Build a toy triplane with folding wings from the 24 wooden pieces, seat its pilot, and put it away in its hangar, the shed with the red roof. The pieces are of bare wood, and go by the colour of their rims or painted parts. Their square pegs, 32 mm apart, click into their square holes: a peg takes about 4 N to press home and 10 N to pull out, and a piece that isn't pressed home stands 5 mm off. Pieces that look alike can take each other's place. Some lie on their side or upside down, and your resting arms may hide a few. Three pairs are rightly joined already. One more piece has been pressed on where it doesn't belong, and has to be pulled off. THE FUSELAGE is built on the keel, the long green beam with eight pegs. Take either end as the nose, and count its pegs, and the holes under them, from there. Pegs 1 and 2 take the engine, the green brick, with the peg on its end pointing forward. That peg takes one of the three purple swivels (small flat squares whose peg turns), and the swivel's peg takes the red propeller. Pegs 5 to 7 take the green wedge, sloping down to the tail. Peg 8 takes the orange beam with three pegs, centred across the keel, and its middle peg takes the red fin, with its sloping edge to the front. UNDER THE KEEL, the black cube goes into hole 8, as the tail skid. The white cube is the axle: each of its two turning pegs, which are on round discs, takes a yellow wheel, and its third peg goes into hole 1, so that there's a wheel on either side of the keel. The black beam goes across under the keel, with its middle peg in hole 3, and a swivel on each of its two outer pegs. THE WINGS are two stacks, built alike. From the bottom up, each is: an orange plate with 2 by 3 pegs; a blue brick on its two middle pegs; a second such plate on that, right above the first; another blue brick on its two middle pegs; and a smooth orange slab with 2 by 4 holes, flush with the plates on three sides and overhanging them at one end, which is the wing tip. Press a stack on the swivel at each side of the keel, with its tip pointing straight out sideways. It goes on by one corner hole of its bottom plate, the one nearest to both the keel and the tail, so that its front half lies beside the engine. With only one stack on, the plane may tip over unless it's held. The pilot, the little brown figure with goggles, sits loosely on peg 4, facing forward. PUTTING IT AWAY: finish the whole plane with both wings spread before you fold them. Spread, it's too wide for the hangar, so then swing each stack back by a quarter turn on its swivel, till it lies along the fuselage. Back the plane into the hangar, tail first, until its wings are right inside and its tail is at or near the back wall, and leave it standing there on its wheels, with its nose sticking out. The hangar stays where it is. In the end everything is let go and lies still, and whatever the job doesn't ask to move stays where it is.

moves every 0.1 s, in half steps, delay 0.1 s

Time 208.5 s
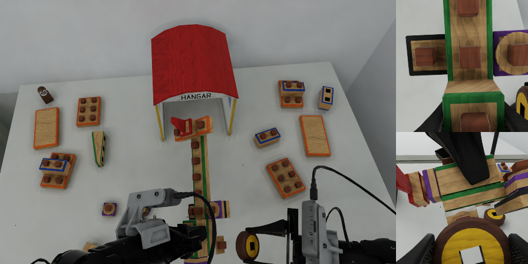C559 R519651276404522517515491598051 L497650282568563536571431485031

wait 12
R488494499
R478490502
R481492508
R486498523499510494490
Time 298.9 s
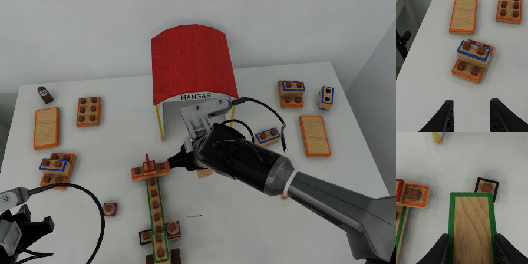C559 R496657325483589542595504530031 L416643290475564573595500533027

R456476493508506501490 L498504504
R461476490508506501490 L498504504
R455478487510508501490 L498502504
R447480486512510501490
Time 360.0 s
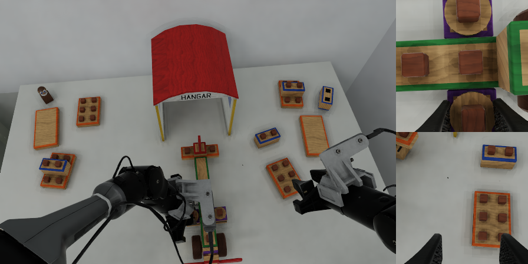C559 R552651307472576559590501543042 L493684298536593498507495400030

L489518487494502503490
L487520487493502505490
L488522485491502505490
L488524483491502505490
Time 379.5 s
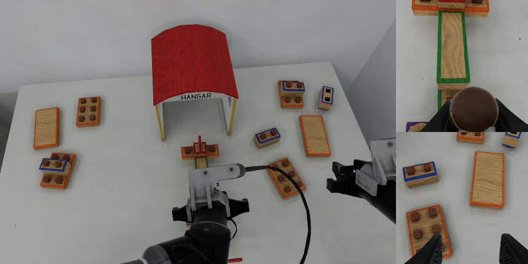C559 R573648313493569572600501509042 L505665304506579561599487508026

L477540492505496527490
L477538494505496527490
L474534497505496527490
L472532501505494527490
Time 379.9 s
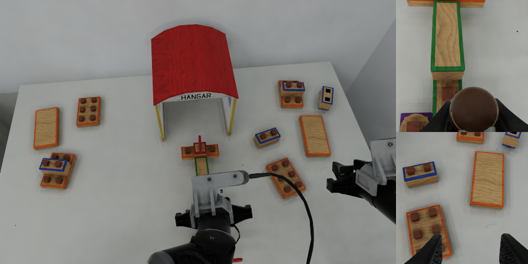C559 R573648313493569572600501509042 L506667301506579561599487507026

L469530505505494527490
L467530507503494526490
L469528507503496526490
L469528507505496527490
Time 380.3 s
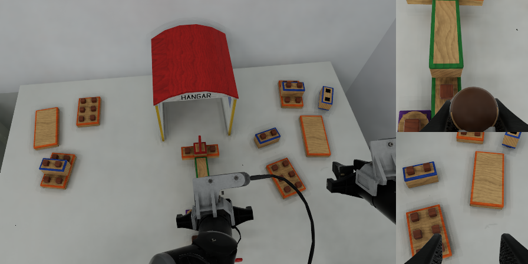C559 R573648313493569572600501509042 L506668301505579561599488507026

L473522505504496523490
L477512504505496515490
L484504502501496508490
L490500501
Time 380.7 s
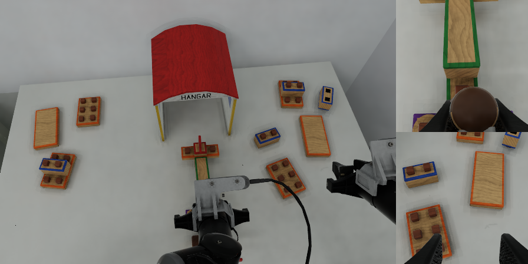C559 R573648313493569572600501509042 L503671302497578562600497508026

L496500502
hold
hold
hold
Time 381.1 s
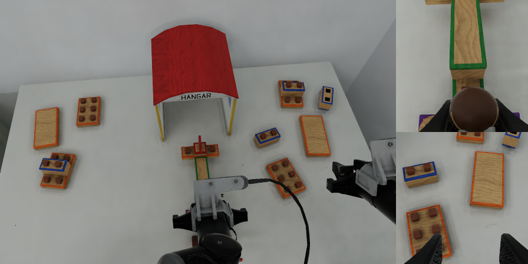C559 R573648313493569572600501509042 L502671302496578562600499509026

hold
L499502512
L500504522
L500504522
L504504521
L506504519
L506502521502504496490
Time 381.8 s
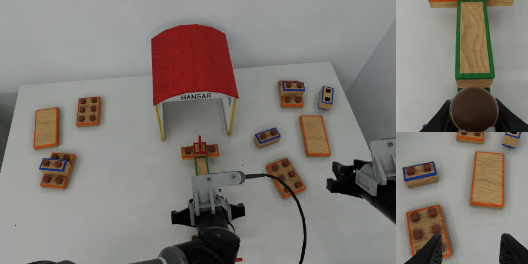C559 R573648313493569572600501509042 L501672304494578562599500510026

L506502521
L506504515
L507510509
L508510505
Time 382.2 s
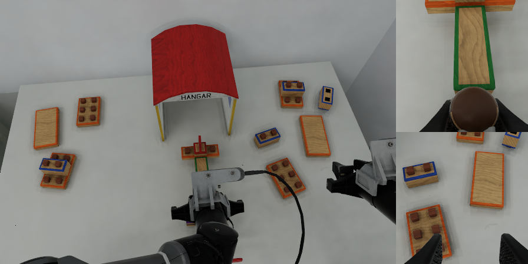C559 R573648313493569572600501509042 L501673307495578562600500509026

L504508502
L502504502
hold
hold
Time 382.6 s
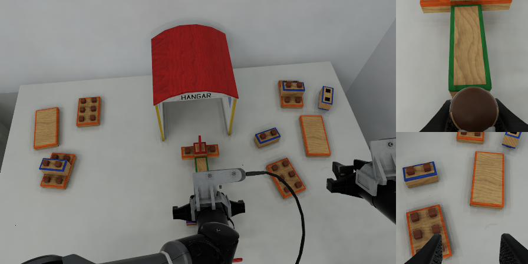C559 R573648313493569572600501509042 L502674307495578563600499508026

hold
hold
hold
hold
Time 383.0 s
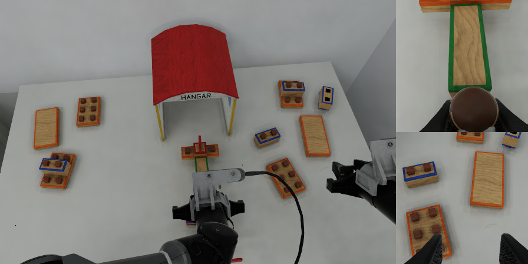C559 R573648313493569572600501509042 L502674307496578563600498508026

hold
L500500500
L498502500
L498504500498500500490
L498508498
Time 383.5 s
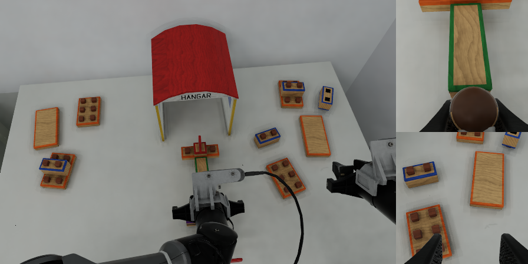C559 R573648313493569572600501509042 L502675307496578563600498508026

L498506498
L498504498
hold
hold
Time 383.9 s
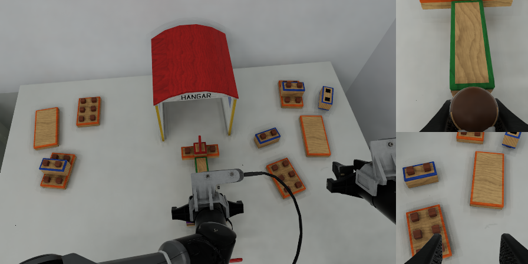C559 R573648313493569572600501509042 L501675307496578562600498508026

L502506500
L502510500
L502510500
L500510502
L500512500
L500514498
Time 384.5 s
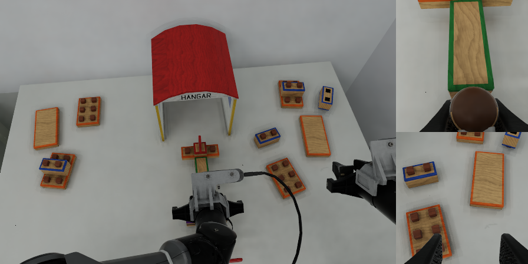C559 R573648313493569572600501509042 L502676307497578562600498508026

L498516496
L497518494496498502490
L497514494
L497516492496498504490
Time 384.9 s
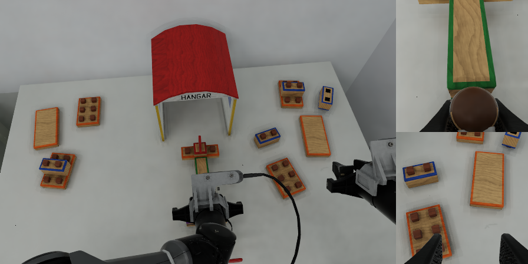C559 R573648313493569572600501509042 L502678307497578562600498508026

L495520489494498503490
L493518489494498503490
L493522487494498503490
L492526485491496505490
L492526485491496505490
L500500500500500500490
hold
L498504498
L498504498
R509496529498506500519 L498504498498498500514
R518492558496512500519 L498504498498500500512
